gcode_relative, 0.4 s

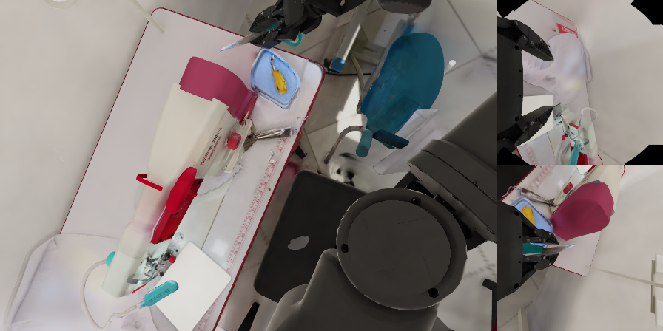R 323 -499 150, 68 34 -65, 45 -89 1, 25. L 272 332 214, 80 -22 -56, -26 -96 0, 108. Camera 96 -239 816, 18 3 -98, -90 -40 -18

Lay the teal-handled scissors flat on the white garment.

T1 G91 G1 X-99.9 Y20.4 Z3.4 A0.4 B-0.4 C6.2 S0.0
